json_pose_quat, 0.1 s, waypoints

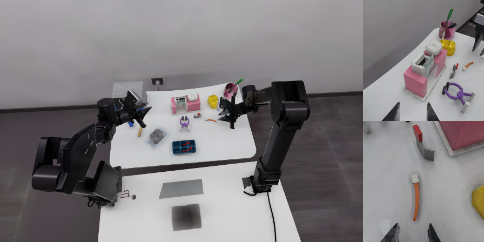R 343 -215 51, 15 64 -75, 97 -26 -2, 26. L 346 127 206, 54 -77 -35, -82 -57 0, 22. Camera -115 12 931, 46 -3 -89, -10 -100 -2
{"right": {"position": [0.343, -0.215, 0.051], "rotation": [0.223, -0.744, -0.568, -0.273], "gripper": 0.026}, "left": {"position": [0.346, 0.127, 0.206], "rotation": [0.263, 0.728, -0.381, 0.506], "gripper": 0.022}}

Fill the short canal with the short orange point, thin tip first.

{"right": {"position": [0.353, -0.188, 0.020], "rotation": [0.220, -0.741, -0.572, -0.274], "gripper": 0.027}, "left": {"gripper": 0.023}}
